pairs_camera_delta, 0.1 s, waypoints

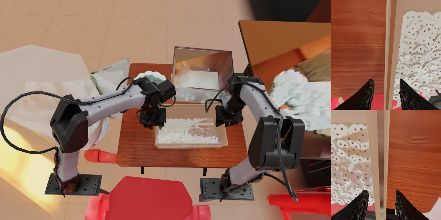R 241 61 826, -15 58 80, 99 7 13, 35. L -40 71 813, 10 57 81, 100 -6 -7, 35. Camera 836, 2 -48 -88

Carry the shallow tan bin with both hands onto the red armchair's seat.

R: position x=+1 y=-2 z=+0 rotation rx=+1.0 ry=+0.4 rz=+0.0 grip=-1 | L: position x=+0 y=-1 z=+1 rotation rx=+1.2 ry=-0.1 rz=+0.0 grip=-1
